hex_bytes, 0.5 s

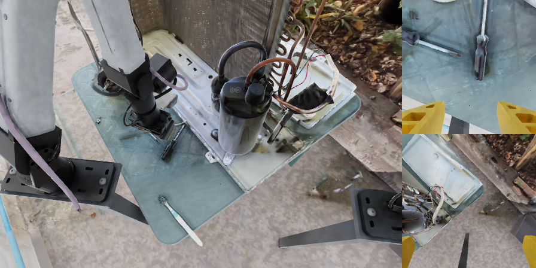R 396 106 315, 5 86 50, 100 0 -9, 94. L -166 593 310, -2 100 0, 91 2 -42, 43. Camera 722, -6 89 45, 100 7 0

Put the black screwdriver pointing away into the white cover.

8008008008008008000007F68489F98107CB8298C9
